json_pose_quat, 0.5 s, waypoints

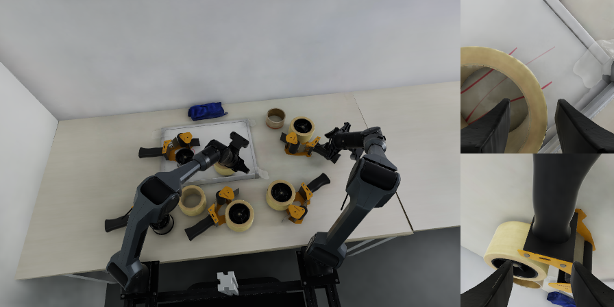R 416 -429 104, 49 34 -80, -75 63 -20, 49. L 377 -64 61, 23 -21 -95, -70 -72 -1, 37. Camera -114 -22 1001, 50 -3 -87, -9 -100 -2
{"right": {"position": [0.416, -0.429, 0.104], "rotation": [0.314, -0.429, 0.846, 0.043], "gripper": 0.049}, "left": {"position": [0.377, -0.064, 0.061], "rotation": [0.056, 0.914, -0.372, 0.150], "gripper": 0.037}}

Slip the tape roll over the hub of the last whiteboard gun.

{"right": {"position": [0.402, -0.369, 0.106], "rotation": [0.250, -0.594, 0.764, 0.000], "gripper": 0.046}, "left": {"position": [0.380, -0.039, 0.116], "rotation": [0.071, 0.941, -0.308, 0.123], "gripper": 0.074}}
